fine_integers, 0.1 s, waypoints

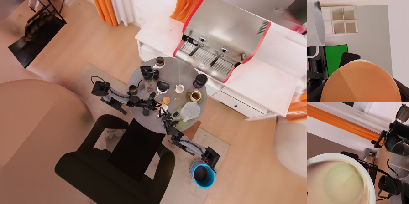R 135 -77 271, 68 73 5, 30 -21 -93, 95. L 141 -47 284, 34 -92 18, -6 17 98, 60. Camera -78 -115 1263, 22 13 -97, 51 -86 0
13462,-7688,27091,-15581,2934,-8898,9468,14092,-4687,28408,13743,2504,2962,6001

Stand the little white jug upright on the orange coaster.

13502,-7455,28487,-15303,3148,-8796,9560,14091,-4687,28408,13748,2413,2862,5443
